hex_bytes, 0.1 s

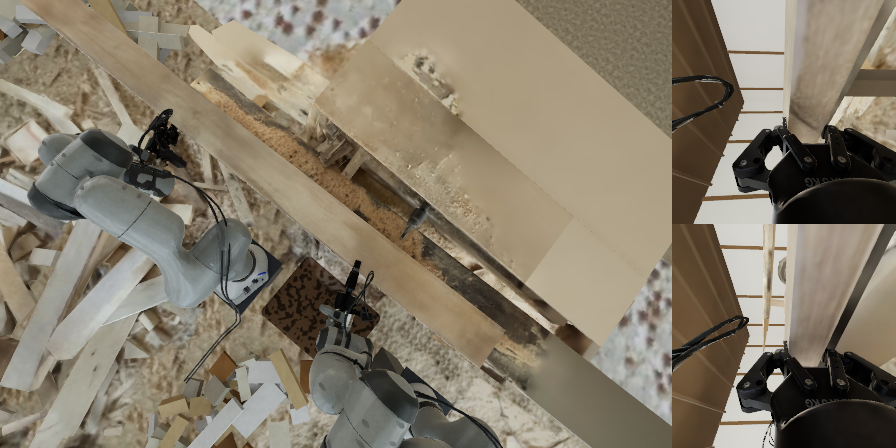R 74 1066 8, 32 3 95, 0 100 -3, 53. L -636 1068 572, 31 4 95, 0 100 -4, 53. Camera 1094, 0 99 14, 100 0 0

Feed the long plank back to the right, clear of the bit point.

8188017F3800800800DA58158007FA800800800DB7
